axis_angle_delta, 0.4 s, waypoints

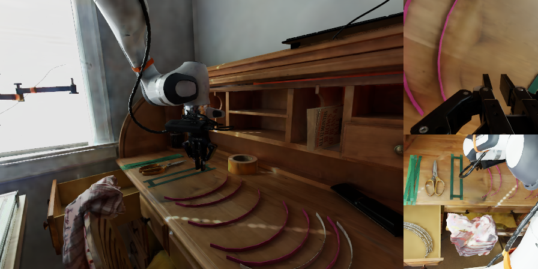R 590 -36 64, 2 0 -100, -31 95 0, 19. Camera 195 -562 316, 60 77 -20, 79 -62 -4

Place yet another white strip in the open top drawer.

position: 1.1 -22.3 -0.3; rotation: 0.05 0.01 -1.00 10.8; gripper: 1.9
